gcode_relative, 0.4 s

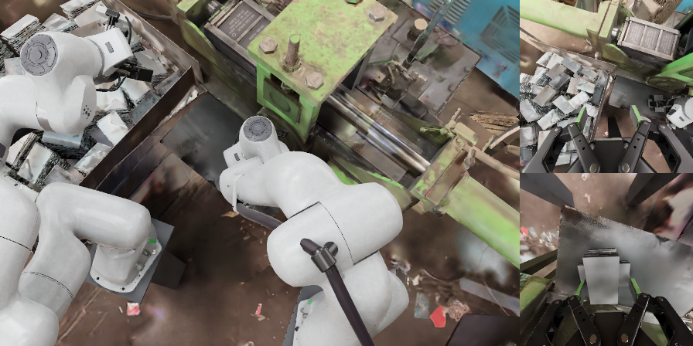R 317 34 40, 1 1 -100, 0 100 1, 88. L 347 363 389, 47 -2 -88, 1 -100 3, 88. Camera -65 -118 1379, 27 10 -96, 36 -93 0

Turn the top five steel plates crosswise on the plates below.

T1 G91 G1 X-0.2 Y-0.6 Z0.9
